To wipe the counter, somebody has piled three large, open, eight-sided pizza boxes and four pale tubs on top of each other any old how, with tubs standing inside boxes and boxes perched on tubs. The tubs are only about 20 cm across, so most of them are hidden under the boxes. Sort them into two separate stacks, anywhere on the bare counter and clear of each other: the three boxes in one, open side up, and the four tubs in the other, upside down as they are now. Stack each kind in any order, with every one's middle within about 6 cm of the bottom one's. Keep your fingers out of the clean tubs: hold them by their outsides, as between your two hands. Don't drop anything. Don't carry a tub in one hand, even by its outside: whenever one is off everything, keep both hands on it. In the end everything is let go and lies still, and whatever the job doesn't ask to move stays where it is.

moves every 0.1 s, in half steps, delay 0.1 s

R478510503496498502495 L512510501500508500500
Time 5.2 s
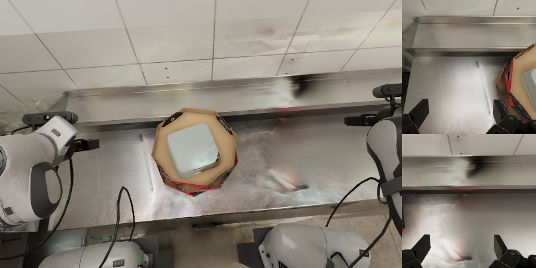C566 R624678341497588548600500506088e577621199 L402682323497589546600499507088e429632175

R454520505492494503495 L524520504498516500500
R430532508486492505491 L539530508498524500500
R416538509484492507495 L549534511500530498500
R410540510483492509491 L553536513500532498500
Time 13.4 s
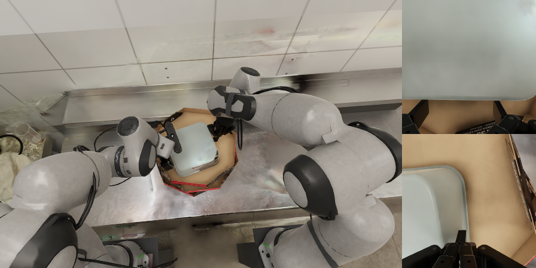C566 R512745353471592472590536525000e563613280 L462749335521597507535499406088e421606249

R431380448 L565348514505500492500
R430402446498496504500 L567366512507500490500
R430402446496494504500 L567362512509498491500
R430434444494494504500 L567390510509498491500
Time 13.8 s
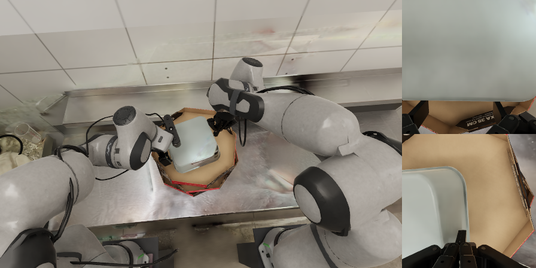C566 R511732354471592475590535525000e566610273 L462737336521598505535497406088e414606242

R432458444494494504500 L567412510510498493500
R430476446494494504500 L567430512510498493500
R430486446494494504500 L567442512510498495500
R430488446494494502500 L567448512508498495500
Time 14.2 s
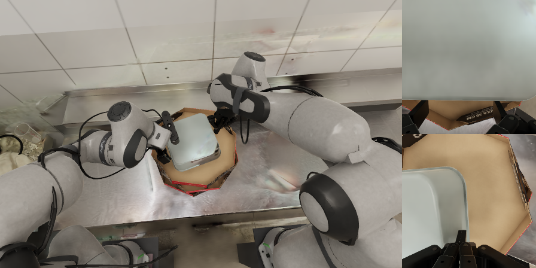C566 R512726354471592475590535525000e567609270 L462732336522597505535497406088e410606238

R430488446494494504500 L567448512508498495500
R431488448494494504500 L565448514510498495500
R431488448494494504500 L565448514510498495500
R431488448494494504500 L565448514510498495500
R455490447494494504500 L591448510510498495500
R480490445494492504500 L617448509510496495500
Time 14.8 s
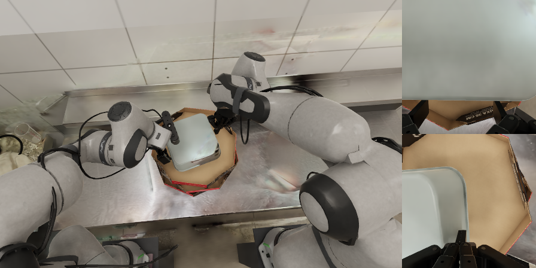C566 R512727354472592475590535525000e567609270 L462731336522597505535497406088e410606238

R506492443494490504500 L645446505510494495500
R494490444496490504500 L633450508510496495500
R500488444496490506500 L641456507508496495500
R504488444498488506500 L647462507508494495500
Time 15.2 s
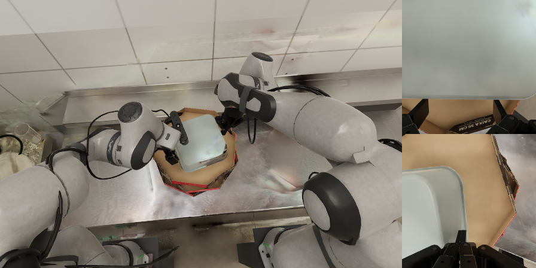C566 R520728353473592473591534525000e569608269 L470729335522597506536498407088e412606238

R516488443498488506500 L659466504508494494500
R498486444499488508500 L641466507508494494500
R500486444499488508500 L645468509510494493500
R505486446499488508500 L649470509510494493500
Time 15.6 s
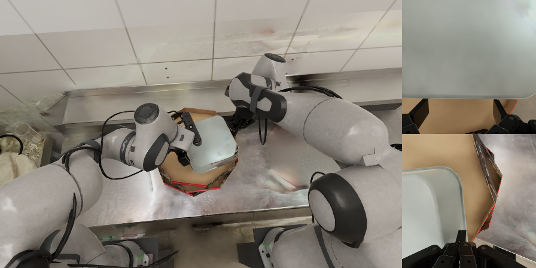C566 R530728352473592473590534527000e571608268 L481728333521598506538498407088e415605240

R515488445498486506500 L663468508509492491500
R497488446496488506500 L643470511509494491500
R498488444497488508500 L647470511509494491500
R502488444497488508500 L651472510509494491500
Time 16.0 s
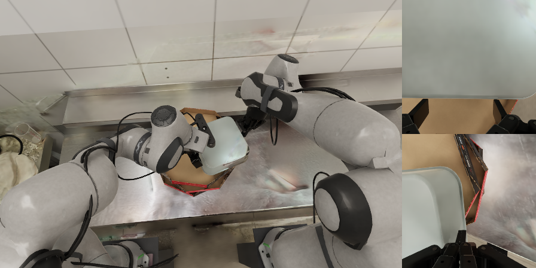C566 R541729351474593472590534528000e573607266 L492728331520598506539498408088e420605242

R514490443497486508500 L665470508509494491500
R496488444497488508500 L645470511509494491500
R499488446497488508500 L649472511509494491500
R501488446497488508500 L653472512509494491500
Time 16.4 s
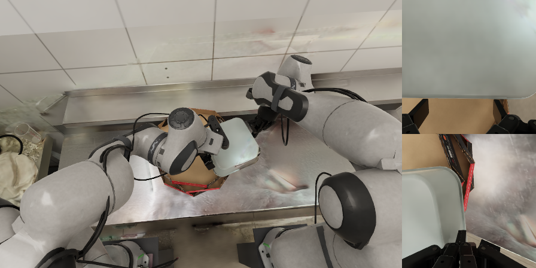C566 R551729350474592472589534530000e575607265 L502728329519598507541498409088e425606244

R512490443496486506500 L665472510509494489500
R494490444497488508500 L647472513509494489500
R496490444497488508500 L651474510509494489500
R500490444495486508500 L653476510509494489500
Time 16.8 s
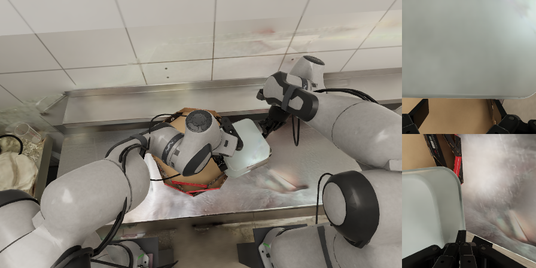C566 R560730349476593472589533532000e577607264 L512728328519598507543498410088e430606246

R510490443495486508500 L665474510511494489500
R492490444495488508500 L645474513511496489500
R494490444495488510500 L649476515511496491500
R499492446495488510500 L653476516511496491500
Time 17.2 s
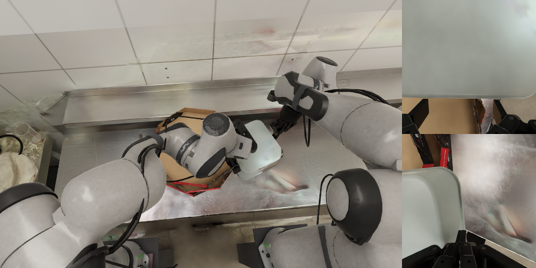C566 R572730348477593472588533534000e579607264 L524729325519598507545498411088e436608249

R509494445495486510500 L665478513511494491500
R489494447493488510500 L643476517511496491500
R491496446493488510500 L647480517509496491500
R495502446493486510500 L649482517509496491500
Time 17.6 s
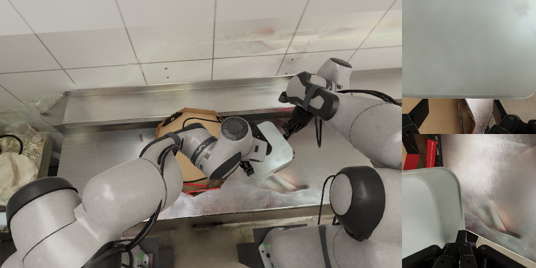C566 R583731347477593472588532536000e580607263 L535729323519598508547498412088e442609251

R507506447493486510500 L661484516509494489500
R489506449491488511500 L644482521511496489500
R491512450491488511500 L648488523511494489500
R495518452489486511500 L650492524511494489500
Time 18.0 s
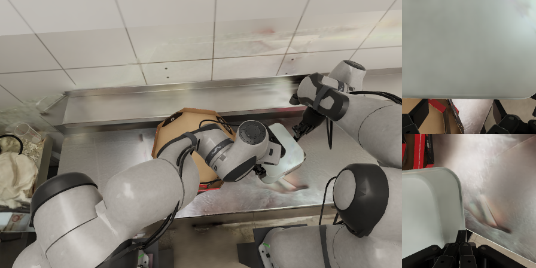C566 R592731346478594473587532537000e582607263 L545730321518598508548498412088e448612253

R505528454489486511500 L662496524511494489500
R487524455489488511500 L644490527511494487500
R491530454489488511500 L646496529511494487500
R493538456491488509500 L648500531511494487500
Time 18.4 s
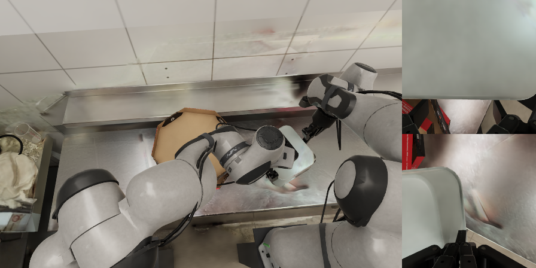C566 R603733344478593472586532539000e583608266 L556734319517598508550499413088e456616256

R503546456491486509500 L658506530511494487500
R487540457491488509500 L640498533511496487500
R489546457491488511500 L642506533511494485500
R489552459491488511500 L645512535513494485500
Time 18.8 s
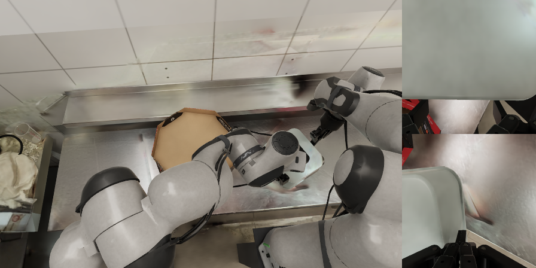C566 R612738343480594471586531541000e584609271 L566738317516598508551499414088e464621258

R495564456491488511500 L649522535513494485500
R499574454489488511500 L652532534513494485500
R497584454489490513500 L651540536511494485500
R493590456489490513500 L647546539511494485500
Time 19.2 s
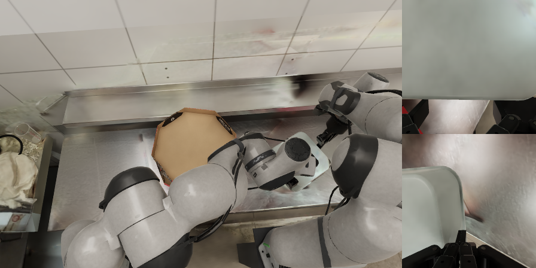C566 R622745342481594471585530544000e586611277 L576745315515598509553500415088e472627260

R485594459491492513500 L639552541511494483500
R477598459491492515500 L631554544513494483500
R471600460491494515500 L625558546513494483500
R467602460491494515500 L621558546513494481500
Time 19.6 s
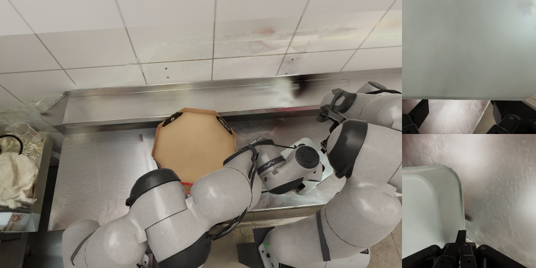C566 R630757341483594470584530546000e588616287 L585757314514599509554500416088e481637261

R461604460491494515500 L617560549513494481500
R457606461491494515500 L611562551513494479500
R449608461491494515500 L605564551513494479500
R445610459491496515500 L601564552513496479500
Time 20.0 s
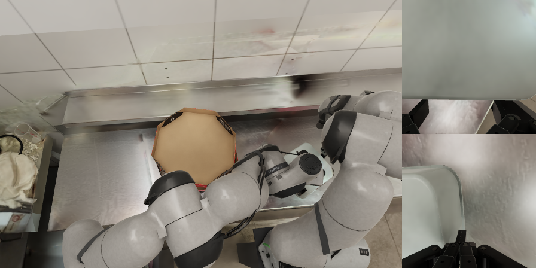C566 R636771340484594470583530546000e591624297 L590770313512599509554500416088e488648263

R441610460491496515500 L598566552513496479500
R437610458491496517500 L594564552513496479500
R433580458491496517500 L590536552513496477500
R429574458491496517500 L588528553513496477500
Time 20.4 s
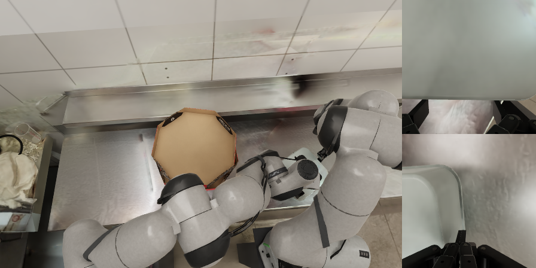C566 R638785340484594469583530547000e594632305 L593784313512599509554501416088e493658264

R425566459491496517500 L584520553513496477500
R423562459491496517500 L582516553513494477500
R421550457491496517500 L580506553513496477500
R421546455491496515500 L580502553513496477500
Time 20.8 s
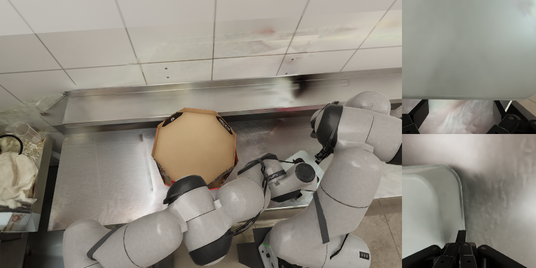C566 R639794341484594469583530547000e596638310 L594793313511599509555501416088e495666265

R421540455491498515500 L578496553513496477500
R419536455491498517500 L577492551513496477500
R417532453491498517500 L575488551513496477500
R417528453491498517500 L575482551513496477500
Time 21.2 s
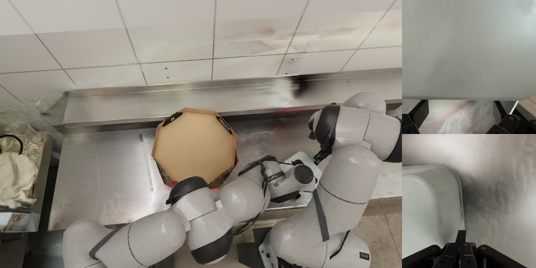C566 R640798341484594469583530547000e597641312 L595798313511599509555501416088e496670266

R417534451491496517500 L575480551513496477500
R417538451491496517500 L575480551513496477500
R417542451491496517500 L575482551512498475500
R417542449491496515500 L573480551512498475500
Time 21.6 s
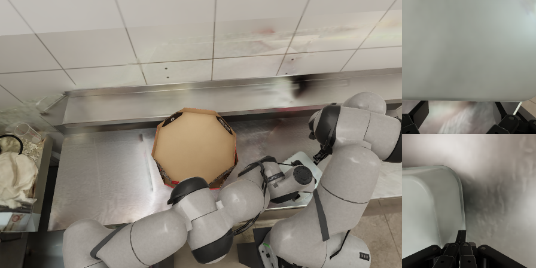C566 R639799341484594469583530547000e598642312 L595800313511599509555501417088e496672266

R419540449491496515500 L573474551512498475500
R416536447491496515500 L573474551513498477500
R416534447491496515500 L571474552513498477500
R416534447491496515500 L571474552513498477500
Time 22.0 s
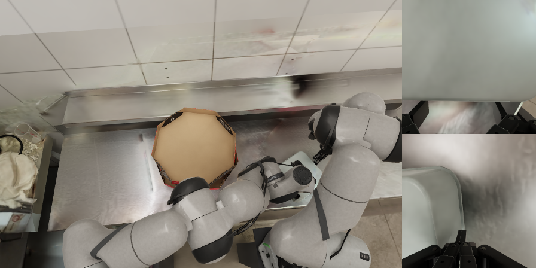C566 R640800342484594470583530547000e598643313 L595801313511599509555501417088e496672266

R416532445491496515500 L571474552513498477500
R416532445491496517500 L571474552513498477500
R414532445491496517500 L571474552513498477500
R414532445491496515500 L571474552513498477500
R414532445489496515500 L571474552513498477500
R414532445489496515500 L571474550513498477500
R435526460489496515500 L552478537513498477500
R456518473489496515500 L534482524513498477500
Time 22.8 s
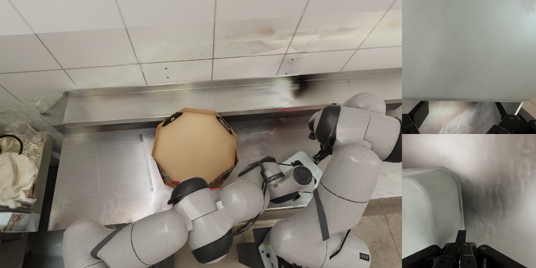C566 R640800342484594470583530547000e598643313 L595801313512599509555501417088e496673266

R479510487489496515500 L513486509513498477500
R498502498489496515500 L488488493509498481500
R508470505491494513500 L473466484507498488500
R519440515495494508500 L458444475504496494500
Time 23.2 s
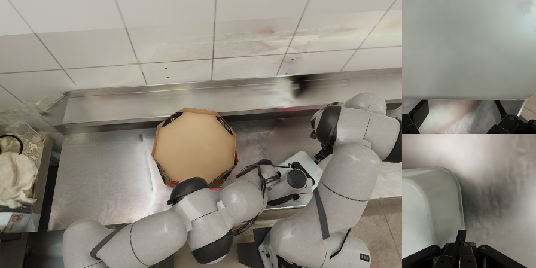C566 R641801342481593468583533545000e600645313 L597801314519597513555500417088e496672265

R519414515498492504500 L458406477
R517396509500492502500 L459376483
R504408502500494500500 L457368491500496504500
R492428497 L450372495498496506500
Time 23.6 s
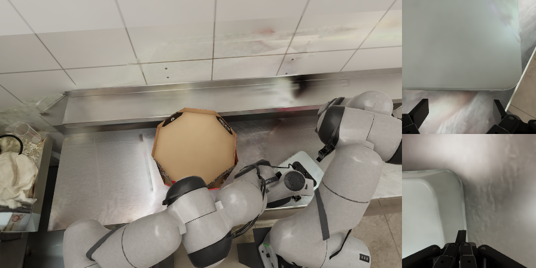C566 R643792345477591466581538544001e600643312 L597790312524596515555499416088e494661264

R485450491 L440384496499496508500
R485468485 L441420494497496510500
R477470483498498496500 L434428496497496510500
R469466486 L430428500497496510500
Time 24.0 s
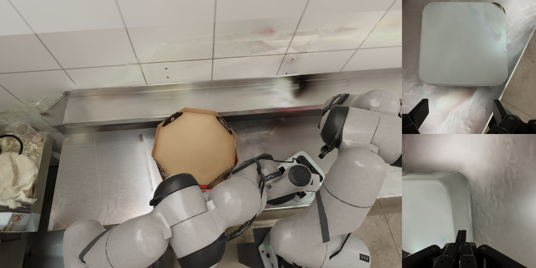C566 R642786346476591466581538545001e599638309 L595774312524596515555499417088e489649262

R463460486500500496500 L424418505497496508500
R469462488 L432432502497498508500
R463456488 L424430505497498508500
R457452487500502496500 L418430503497500508500
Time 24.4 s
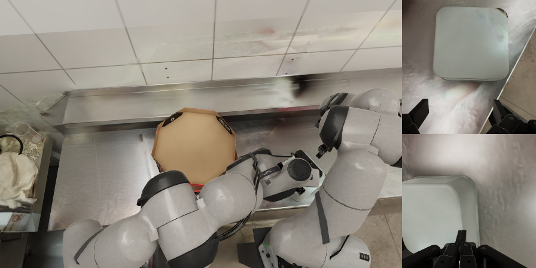C566 R638783346475591466581538544001e597636308 L590764314523596515557499418088e484641262

R457456487 L422440501497500508500
R449452487500502496500 L414438503497500508500
R445448487500502496500 L408436504495500508500
R437444488500504496500 L398436505495500508495
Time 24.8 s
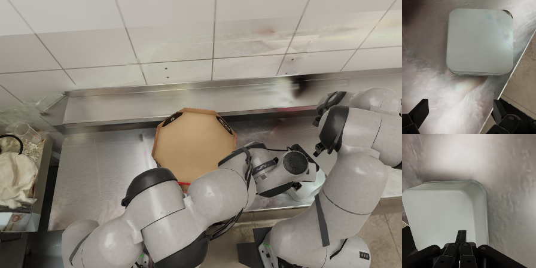C566 R633779347475591467582538542001e595632305 L583756317522597514558499418088e478633261

R431442488500504496500 L392436507495498508495
R427440487500506498500 L388440505495498508495
R423440487502506498500 L386444501493498508500
R421440487502506498500 L384450501493496508500
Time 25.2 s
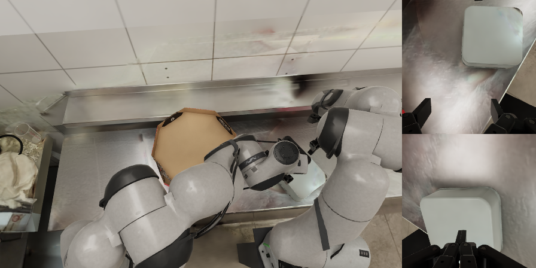C566 R624773347474591467584538539001e591627301 L571748321520597514559500419083e470626261

R419440487502506498500 L384452501492496506500
R415440489502508498500 L384456501492494506500
R415440489502508498500 L384460499492494506500
R415442489502508498500 L384464499490494507500
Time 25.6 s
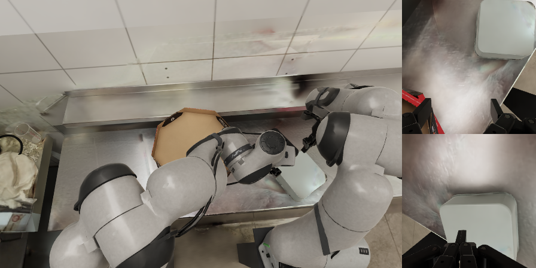C566 R613766348473591468585538535001e587622295 L558742325517598513561500421082e461620260

R415442489502508498500 L384466501490492505500
R413444490504508498500 L384468503492492505495
R413444490504510498500 L384470505492490505495
R411444488504510500500 L382474506492490506494
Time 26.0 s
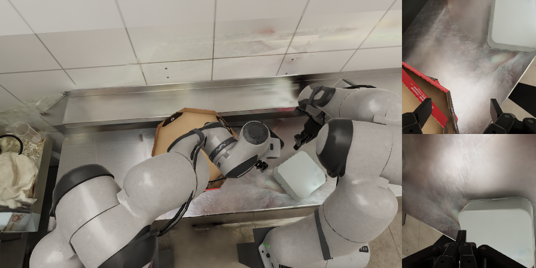C566 R602759348472591468587538531001e584617289 L545738329515598511564499423079e453615258

R411444488504510500500 L384476505492488506500
R411444488504510500500 L384478505492488506500
R411444490504510500500 L384478505492488505500
R411444490502510500500 L386480503492486505500
